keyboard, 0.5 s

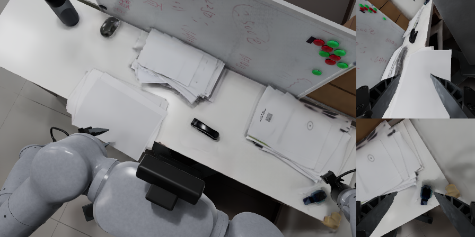R 527 1031 -70, 14 98 17, 55 6 -83, 82. L -265 1072 112, 83 42 38, -9 76 -65, 65. Camera 1148, 0 99 16, 100 0 0

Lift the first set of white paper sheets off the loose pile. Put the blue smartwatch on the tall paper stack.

R> d3 f19 s33 k5 e7 j3 L> a25 f45 s27 i6 e5 j2 x1
